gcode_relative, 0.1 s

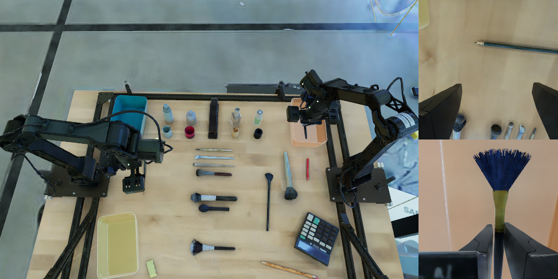R 237 -344 31, 0 4 -100, -2 -100 -4, 9. L -6 255 167, 0 0 -100, 99 17 0, 60. Camera -297 22 1046, 41 1 -91, 2 -100 0

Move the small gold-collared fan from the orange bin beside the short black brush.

T1 G91 G1 X-0.9 Y-0.5 Z5.0 A0.0 B0.0 C0.0 S0.0
T2 G91 G1 X0.0 Y0.0 Z0.0 A0.0 B0.0 C0.0 S59.9
